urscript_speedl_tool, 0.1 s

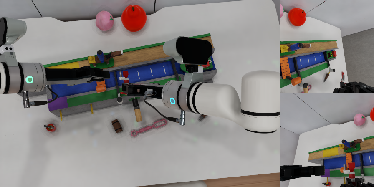R -27 662 187, -64 71 28, 77 61 21, 11. L -87 620 201, 76 61 21, 63 -77 -3, 20. Camera 932, 0 97 25, 100 0 0

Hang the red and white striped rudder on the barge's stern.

speedl(in_tool([0.000, 0.000, 0.000, 0.00, 0.00, 0.00]), a=5) # right
rq_move(255) # right
speedl(in_tool([0.009, 0.001, 0.048, 0.02, -0.06, 0.03]), a=5) # left
rq_move(174) # left
